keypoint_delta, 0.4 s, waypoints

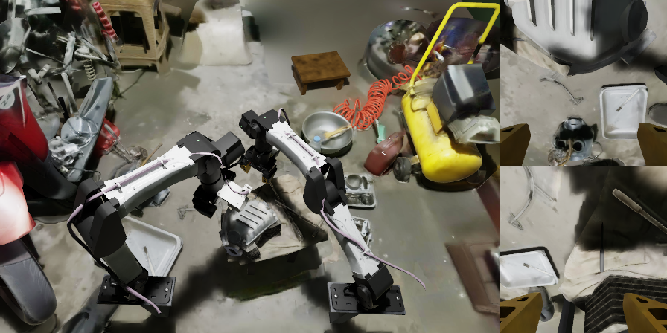R 34 880 567, -13 99 -10, 84 5 -54, 58. L -78 776 419, 9 99 5, -44 9 -89, 78. Camera 985, 1 83 56, 100 -2 0

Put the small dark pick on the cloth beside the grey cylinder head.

R503498505495499503504501500 L500500500498501496502500504
